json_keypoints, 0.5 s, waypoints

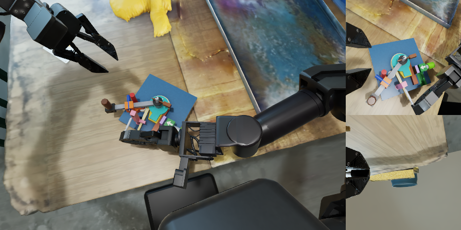R 318 148 144, 34 91 -24, 16 19 97, 12. L 498 133 274, -13 -45 -88, -50 80 -33, 37. Camera 170 38 709, 31 -8 -95, -25 -97 0
{"right": {"points": [277.7, 38.9, 172.9, 315.4, 145.2, 128.8, 320.7, 151.4, 160.1]}, "left": {"points": [513.4, 187.1, 380.4, 483.6, 155.8, 264.9, 511.9, 110.6, 283.7]}}

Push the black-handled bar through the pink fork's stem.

{"right": {"points": [279.1, 36.6, 173.2, 317.8, 143.9, 134.8, 321.2, 147.8, 154.1]}, "left": {"points": [512.7, 186.8, 379.9, 482.7, 155.6, 264.4, 511.1, 110.0, 283.4]}}
